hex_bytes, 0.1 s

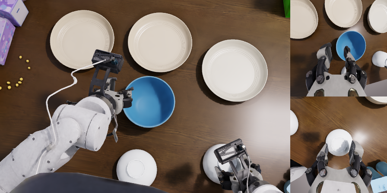R 226 960 58, -24 82 52, 91 -1 42, 68. L -62 889 247, 28 79 54, 95 -14 -28, 36. Camera 1025, 0 97 25, 100 0 0

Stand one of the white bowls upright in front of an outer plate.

81C8057F57FA8127FCC557F17F580C800800800B24
